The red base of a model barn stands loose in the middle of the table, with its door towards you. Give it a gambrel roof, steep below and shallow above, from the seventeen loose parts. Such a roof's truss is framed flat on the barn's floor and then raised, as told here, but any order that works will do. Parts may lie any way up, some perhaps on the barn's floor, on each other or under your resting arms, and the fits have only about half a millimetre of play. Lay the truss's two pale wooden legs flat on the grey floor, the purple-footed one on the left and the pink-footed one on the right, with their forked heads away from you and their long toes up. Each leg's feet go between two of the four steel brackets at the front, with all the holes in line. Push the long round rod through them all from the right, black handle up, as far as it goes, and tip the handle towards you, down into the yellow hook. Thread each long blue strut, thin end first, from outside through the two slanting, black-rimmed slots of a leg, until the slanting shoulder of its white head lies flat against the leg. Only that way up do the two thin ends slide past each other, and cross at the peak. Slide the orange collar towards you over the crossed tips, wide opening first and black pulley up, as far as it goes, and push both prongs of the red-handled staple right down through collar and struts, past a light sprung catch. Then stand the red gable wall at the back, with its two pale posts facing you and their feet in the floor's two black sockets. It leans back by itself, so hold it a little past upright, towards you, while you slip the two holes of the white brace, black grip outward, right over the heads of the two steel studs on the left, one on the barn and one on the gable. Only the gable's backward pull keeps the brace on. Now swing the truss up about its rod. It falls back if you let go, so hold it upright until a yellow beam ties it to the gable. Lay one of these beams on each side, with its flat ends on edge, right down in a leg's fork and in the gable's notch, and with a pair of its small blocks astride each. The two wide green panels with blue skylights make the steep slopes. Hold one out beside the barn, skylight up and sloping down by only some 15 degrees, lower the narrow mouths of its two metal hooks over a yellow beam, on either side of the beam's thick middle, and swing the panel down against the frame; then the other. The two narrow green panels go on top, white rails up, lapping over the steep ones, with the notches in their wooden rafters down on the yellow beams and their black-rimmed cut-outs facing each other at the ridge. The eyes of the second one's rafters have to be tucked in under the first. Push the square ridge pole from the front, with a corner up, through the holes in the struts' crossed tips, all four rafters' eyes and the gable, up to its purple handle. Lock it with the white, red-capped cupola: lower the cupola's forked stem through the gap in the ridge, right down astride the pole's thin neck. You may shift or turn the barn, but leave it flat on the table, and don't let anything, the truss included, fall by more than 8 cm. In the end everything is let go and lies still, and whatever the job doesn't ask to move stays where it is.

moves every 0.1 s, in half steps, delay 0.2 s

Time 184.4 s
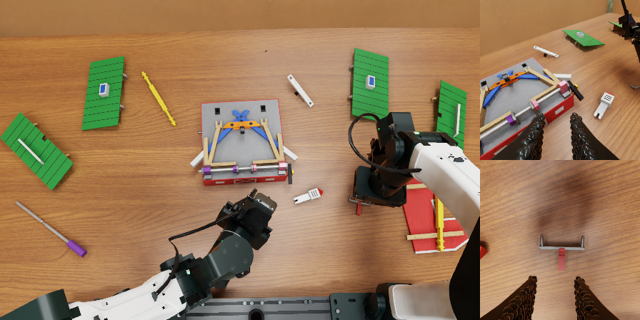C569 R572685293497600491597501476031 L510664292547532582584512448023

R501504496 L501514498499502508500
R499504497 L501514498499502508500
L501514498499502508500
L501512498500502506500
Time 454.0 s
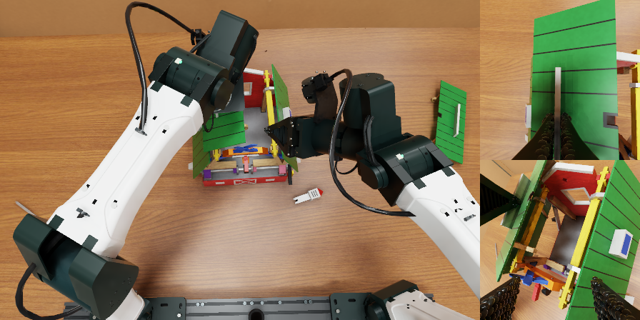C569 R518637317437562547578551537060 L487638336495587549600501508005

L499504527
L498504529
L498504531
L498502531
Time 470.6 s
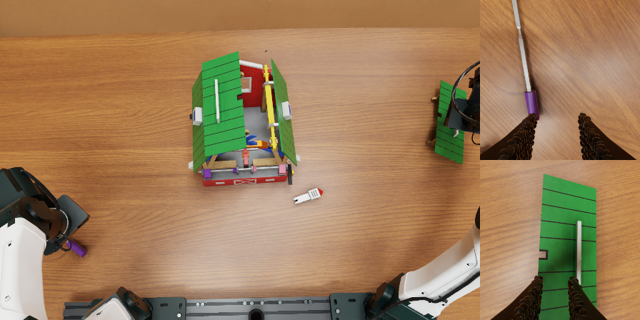C569 R633677344519585549596493475021 L405680276480597514562502578037

R535510491499506497500 L500514470
R527508495 L502512475503498499500
R521504495 L503510480502498501500
R518504496 L502508482502496501500
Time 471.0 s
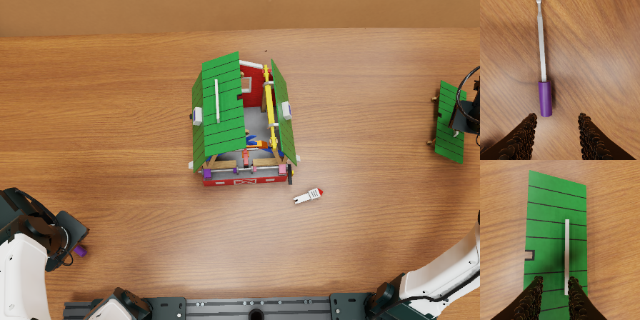C569 R636678343521586547596492473021 L405684270481597512558501582037

R518504496 L502508482
R518504496 L502506484502496501500
R518504498 L503506484
R514504496 L503506486500498500500
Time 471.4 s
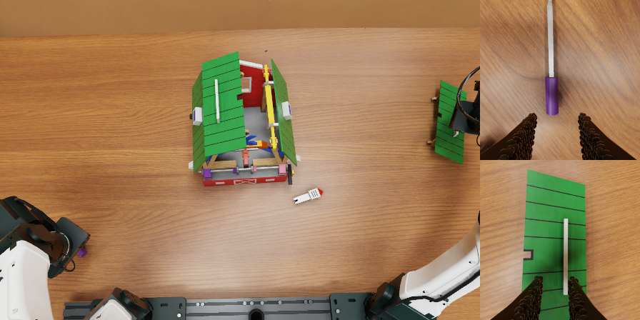C569 R637678343521586547596492472021 L405686267481598512555501583037

R508502501 L501504490
R504498501 L500500494
R503498503 L501500496
R502498501 L501500496
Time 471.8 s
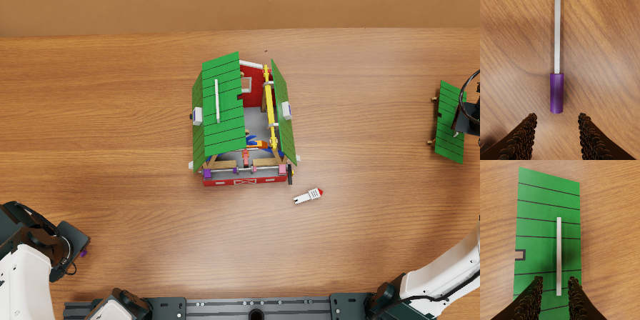C569 R638679342522586547596491472021 L405687266481598511554501584037

L501500496
L501500496
hold
hold
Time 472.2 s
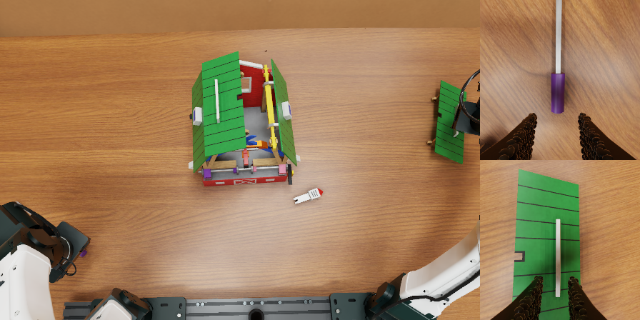C569 R638679342522585547596491472021 L405687265482598511554501584037

hold
hold
hold
hold
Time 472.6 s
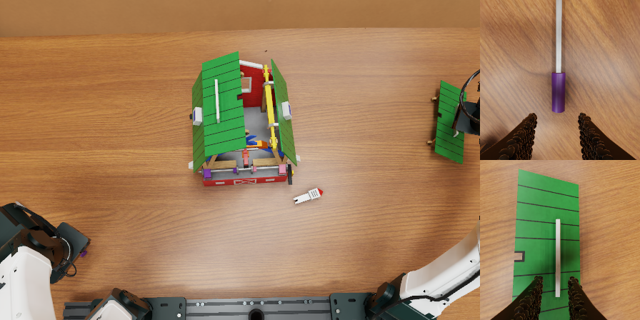C569 R638679342522585547596491472021 L405687265481598511555501584037

R501514509498498499500 L500510500
R502528518497498497500 L497522501
R505538523 L496530501499498497500
R503540522 L498534499498498495500
R498522516 L501524496496498494500
R498516518 L503520497
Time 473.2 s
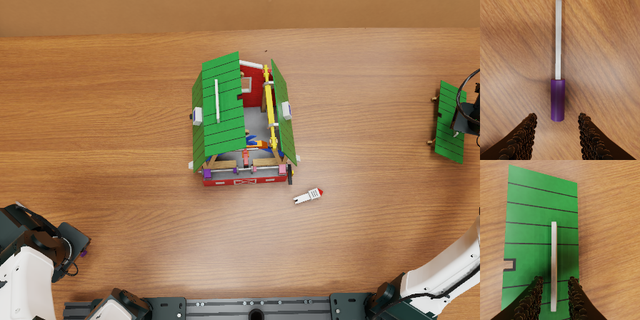C569 R641684344523586546595490471021 L404690266480597513554500584037

R497512520 L500518500
R497516520 L501518498
R493514513 L503520497
R490508509 L501522498
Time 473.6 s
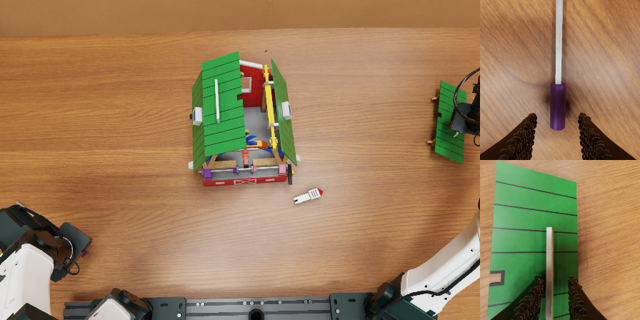C569 R642687346523586546595490471021 L404692267481597512554500584037

R490500509 L501520498
R490498509 L501520498
R490498509 L500520500499500497500
R490498509 L501520498
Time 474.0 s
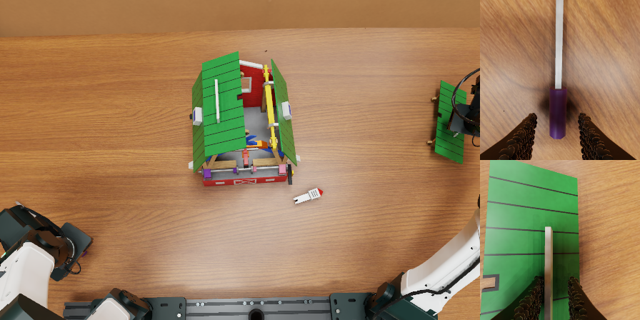C569 R642688346523586546595490471021 L403694267480597512554500584037

R491498507 L504516495
R491500507 L506510496
R492500504 L505508498
R497500503 L503506497
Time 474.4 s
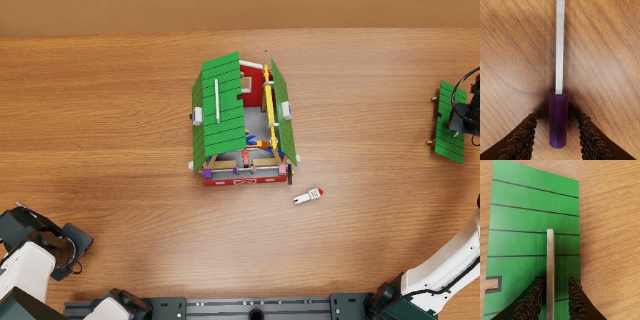C569 R642688347523586546595489472021 L403696267480597513554500584037

R498502499 L503506499
L503504499
L503504499
L503504499
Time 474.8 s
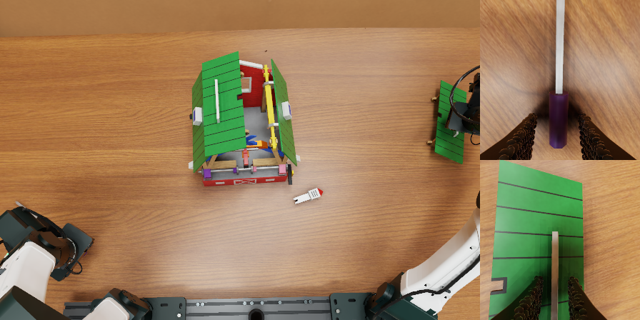C569 R641688347523586546595489472021 L403696267481597513554500584037

R498502499502500501480 L503504499498500499468
R501502498502500501480 L503504499498500499468
R497504497 L504504499499500497488
R498504495 L504504499499500497492
R498504495 L504504499499500497492
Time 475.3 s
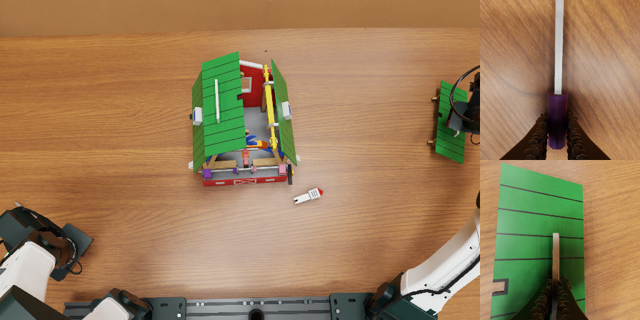C569 R641687348523585547595489472005 L402696267480597512553501584015

R498504495 L504504499499500497492
R498504495 L504504499
R498504495 L504504499
R498504493 L504504499
R498504493 L504504499
R498504493 L504504499
R498504495 L504504499
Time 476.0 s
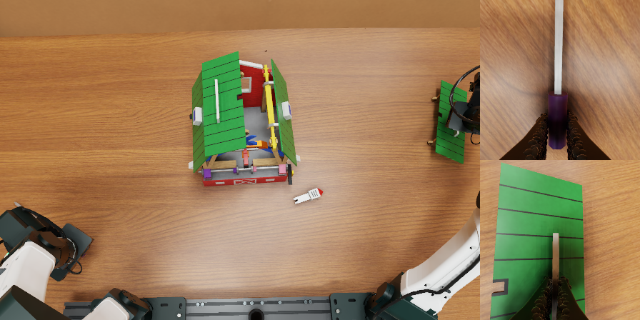C569 R641687348524585547595489472005 L402696267480597512553501584015

R498504493 L504504499
R498504493 L504504499
R499480496 L502482501
R499458496 L500460500500496500490
R475434510 L505438529503502510490
R454412528 L507422560509506522490
R435406545507498498496 L504420584517508529490
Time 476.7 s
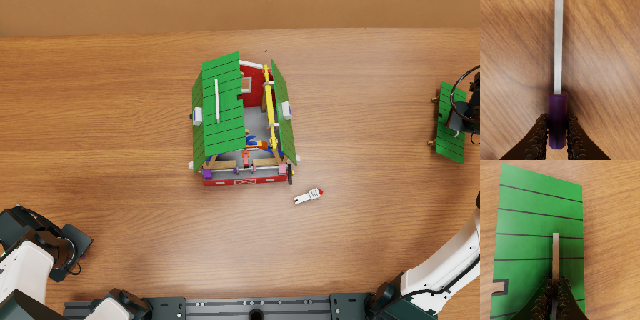C569 R640687347522587545596490472005 L406694266484598510555501584015

R431398558514498496496 L504424586521504531490
R439392559517500495496 L510432580520504528490
R470398544517504495496 L501446558516498521490
R468398542517502493496 L503442558521498520490
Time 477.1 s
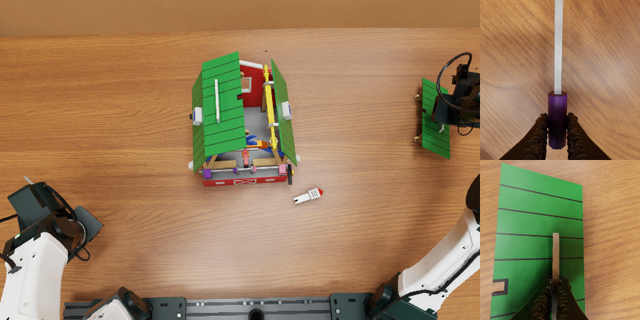C569 R627683351517589542597493477005 L411686278476595518565502576016

R459398539515502495496 L513436564524500521490
R440394543515500495496 L526428577528506523490
R456398542517500493496 L512436563526500518490
R455396537519500494496 L516436557526498516490
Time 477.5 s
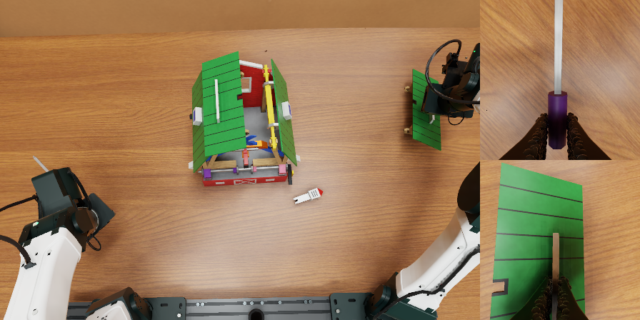C569 R618679355515590541598493479005 L417682286472592526570501572016

R453398530517502495496 L527432556529500514490
R443394531516502497496 L540422567535506515490
R455400533518502496496 L523430555530500513490
R451396530518500496496 L527432550531498509490
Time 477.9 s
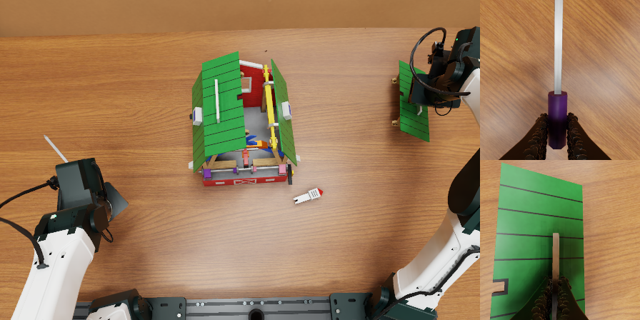C569 R609674358514590541598493482005 L423677293470588536575498566016

R450396523517502495496 L538430547532500507490
R436392524516500497496 L553422555536504506490
R452398523518500496496 L533430544530500504490
R450398521520502497496 L535428538531498502490
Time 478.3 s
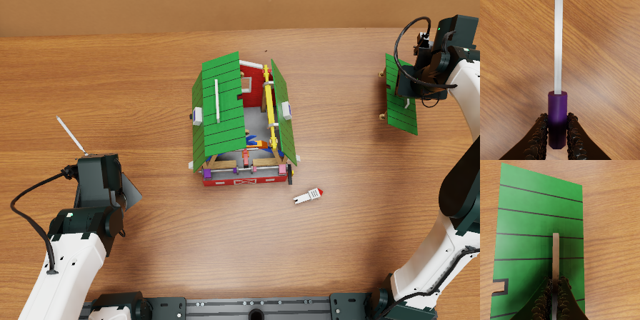C569 R599670360512590541599494484005 L432673298471584546579494561016

R449398514518502498496 L546424537534500501490
R434394513518500498496 L562416541539504499490
R450398516520502498496 L539426535532498499490
R449396512520502498496 L541426527531498496490
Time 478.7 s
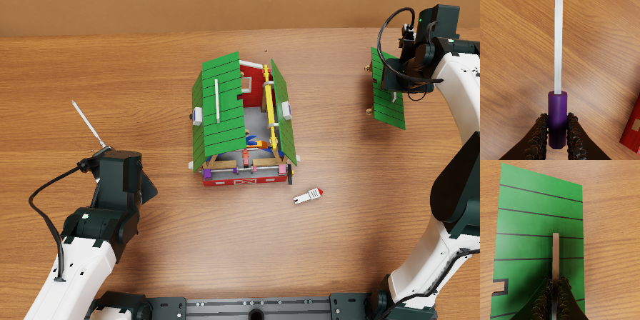C569 R589665361511590542599494487005 L441667302475579556583488554016

R447396505517502500496 L551424524532500494490
R434394502517500500496 L568414524537504492490
R449400507520500498496 L543424522532500492490
R450398504520502498496 L543424517531498490490
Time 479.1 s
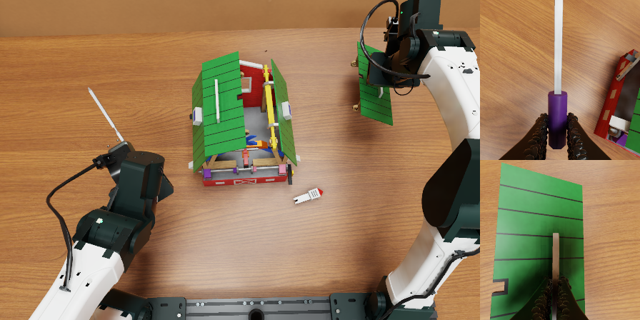C569 R579660361509590542599495490005 L451663304481574565586481547016

R449398495517502500496 L551422512531500485490
R435394492519502500496 L569412509534504482490
R450400497521502501496 L547422510531500485490
R451398493521502501496 L545422505529498483490
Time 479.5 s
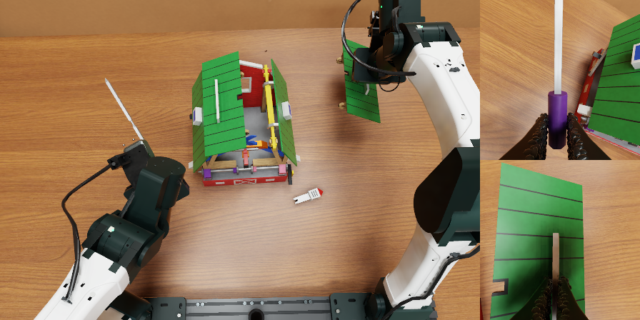C569 R569655360508590543600495492005 L461657304489569572588473539016

R450400487518502502496 L552420497528500480490
R436396482518500502496 L566412494531504477490
R451402489518500502496 L545420499528500480490
R454400486520502503496 L541422493524500479490
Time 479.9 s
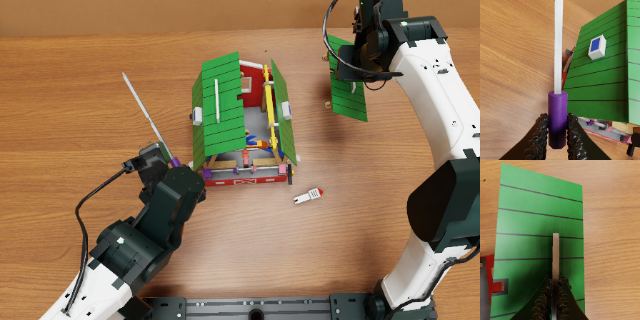C569 R559650357506590544600495495005 L472652302499563578588464530016

R452402479518502502496 L548420485524502474490
R440398471518502504496 L562410480527506471490
R454404480520502505496 L541422487524500474490
R457402477520502505496 L535426485519498475490
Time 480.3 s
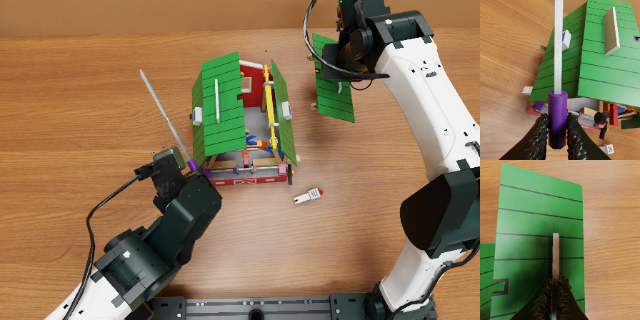C569 R549645354505590544600496498005 L481646299510557582587455520016

R458402468518502504496 L539426480518500474490
R444398461520500505496 L550422473519504471490
R438392455521498505496 L543438481518500474490
R441392452519500507496 L536456489516496480490
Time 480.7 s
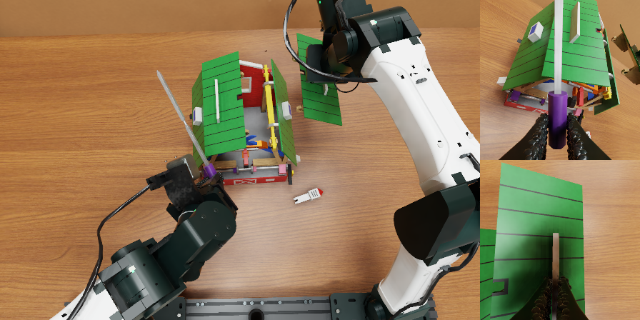C569 R540640349503589545600496501005 L490642294520552583584447512016

R450396450519500507496 L531472496511492487490
R454408456519502507496 L530488498507494492490
R461420459517502506496 L530492500507494492490
R470428464515502505496 L527488501507494492490
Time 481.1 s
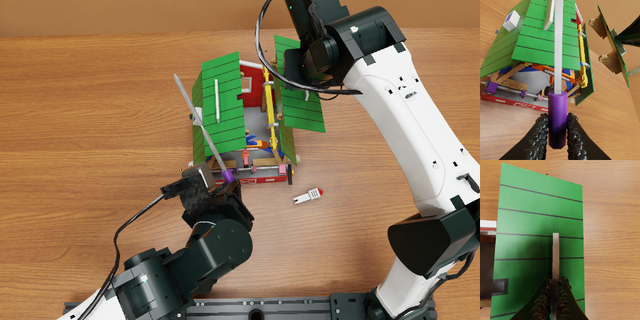C569 R529633342500589546600497506005 L497641292525548584582443508016

R487434476515504505496 L513488500506494494490
R492444487515504505496 L501482503506492494490
R494452494515506505496 L497476503506492494490
R494456494515504505496 L497478503506492494490
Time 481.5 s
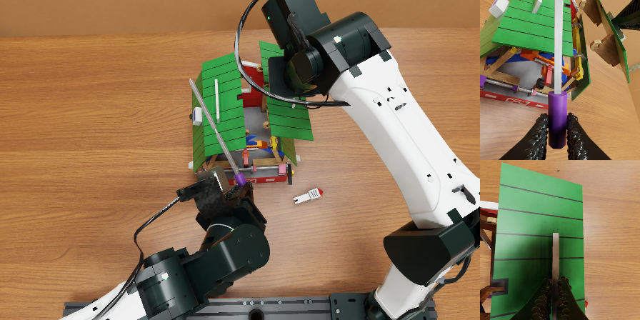C569 R523632338499589546600497507005 L501643291526548584581442507016

R496458494515504505496 L497478503506494494490
R498464493513504505496 L496478505506494496490
R498468493512504502496 L497478503506494496490
R496466494512502502496 L499480502506496496490
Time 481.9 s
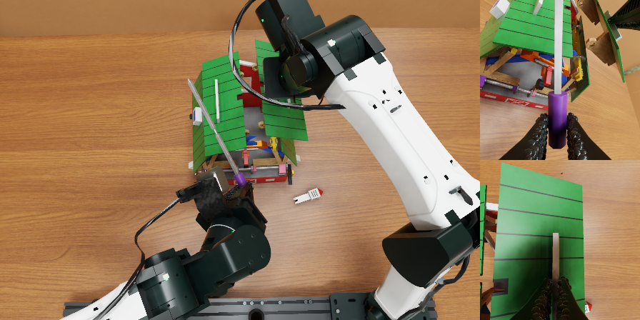C569 R521632338498588547600498507005 L501642292525547585581442508016

R496468494511502504496 L499482502504498495490
R499470496511504504496 L501484503
R503468492509504503496 L501486503
R505462493509504503496 L502490501
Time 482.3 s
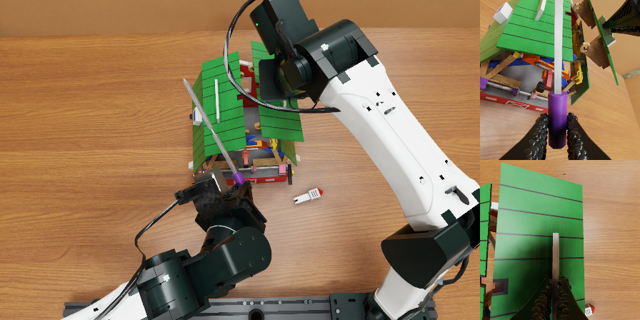C569 R519634338498588548600498508005 L500641292524545586580441509016

R506460494510504501496 L500496500
R506460494512504502496
R506460494512504502496
R506462494509502503496
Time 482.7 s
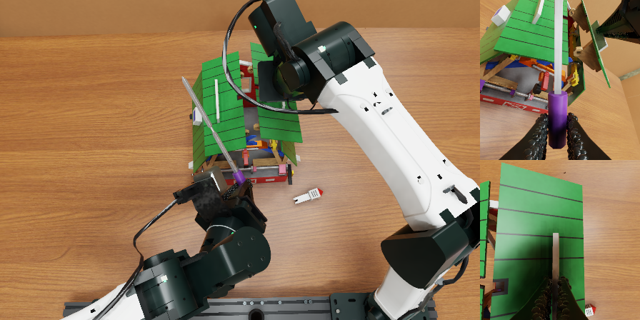C569 R519634338498588548600498507005 L501640292525544586580440508016

R505472498508502503496
R502486501
hold
hold
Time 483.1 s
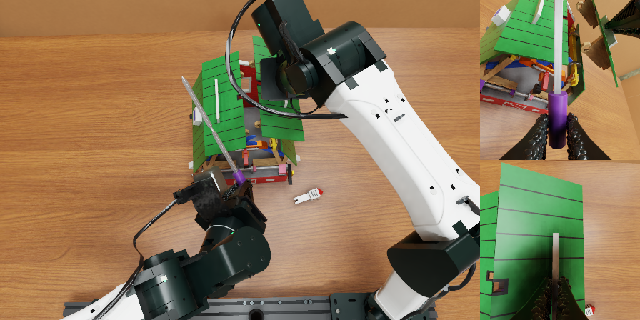C569 R520629337498585552600499506005 L501640292525544586580440508016

hold
R498502499
R496506499
R495510496
R496516494
R499520491
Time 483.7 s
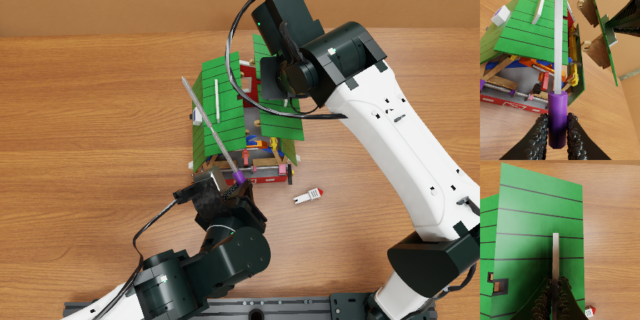C569 R519629338497585553600500506005 L501640292525544586579440508016

R499520491
R499518491
R498518493
R498518493
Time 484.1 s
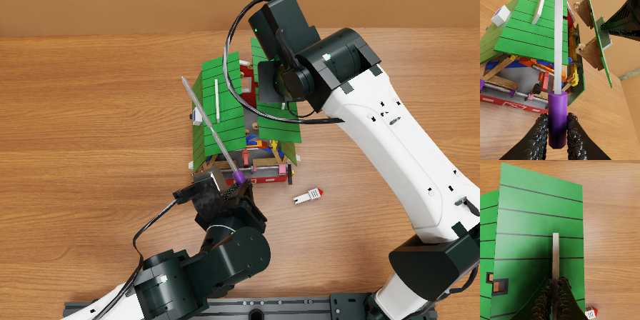C569 R518632337497585553600500506005 L501640292525544586579440508016

R498520493
R496518494
R496518494
R496518494
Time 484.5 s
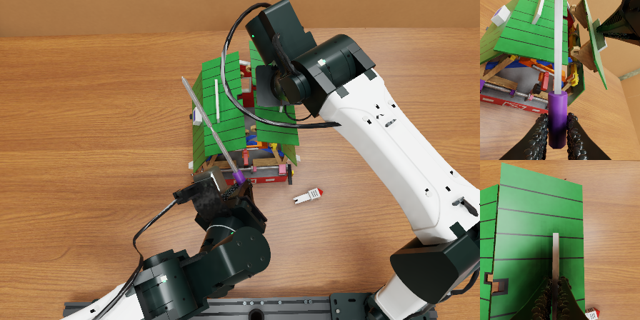C569 R518633337497585553600500506005 L501640292525544586579440508016

R494518494
R493514495
R492512497
R494514498
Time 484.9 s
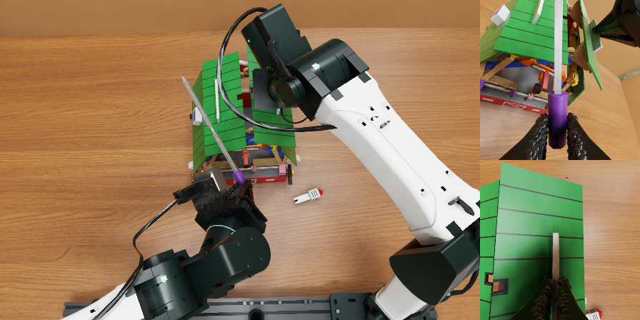C569 R516634336497585553600500506005 L501640292525544586579440508016

R492514497
R492514497
R492514499
R491514501
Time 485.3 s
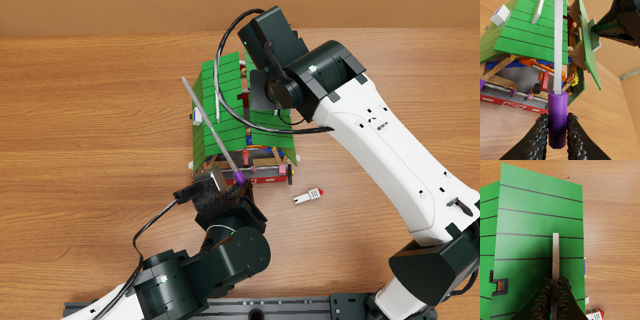C569 R515634336497585553600500506005 L501640292525544586579440508016

R491514501
R491516501
R493516502
R493516502
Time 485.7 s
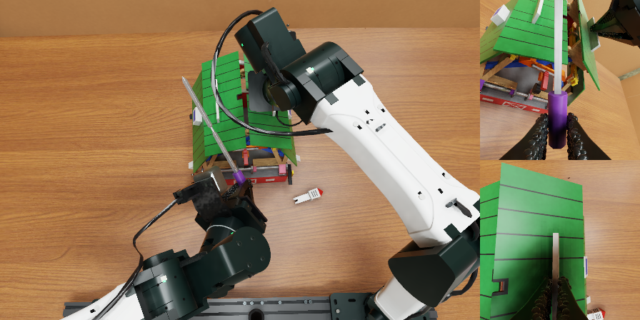C569 R515634335497584553600500506005 L501640292525544586579440508016

R494516504
R495516502
R495516502
R495514502
R495514502
R497508503
hold
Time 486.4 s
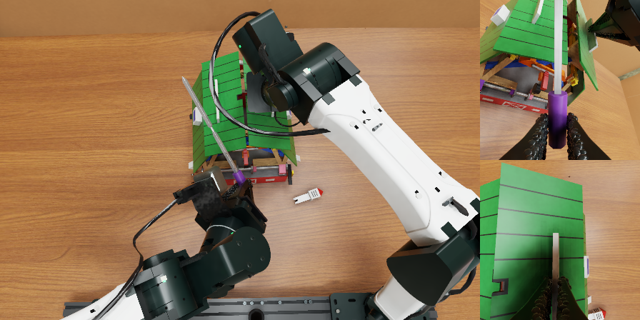C569 R514636335498585552600499506005 L501640292525544586579440508016

hold
hold
hold
hold
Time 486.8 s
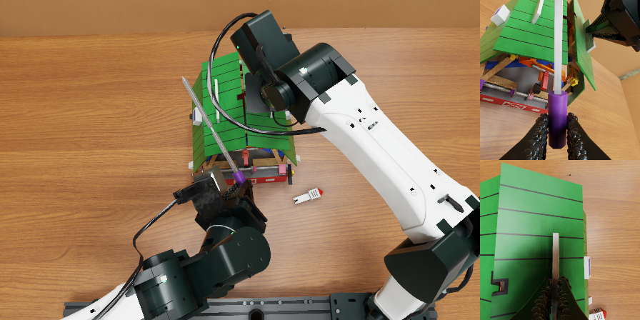C569 R514636336498585552600499506005 L501640292525544586579440508016

hold
R502504501497500503496
R503504503
R503506503
R501508503
R503508503
R503510503
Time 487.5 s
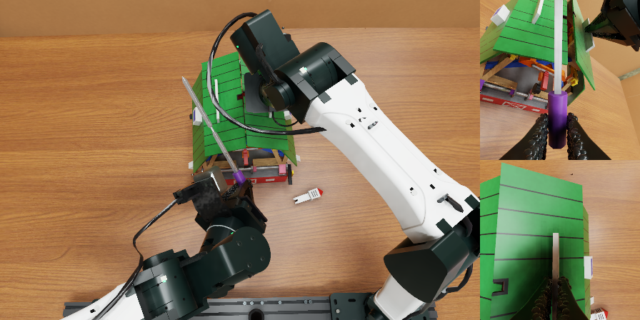C569 R513636336496585552600500507005 L501640292525544586579440508016

R502510505
R505512504
R505514504
R502512505
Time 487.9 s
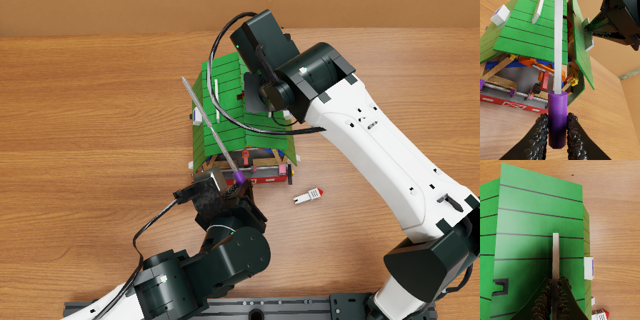C569 R513636336496585552600500507005 L501640292525544586579440508016

R505514504
R503514503
R503514503
R503516503
R505514504
R503514503
R506514502
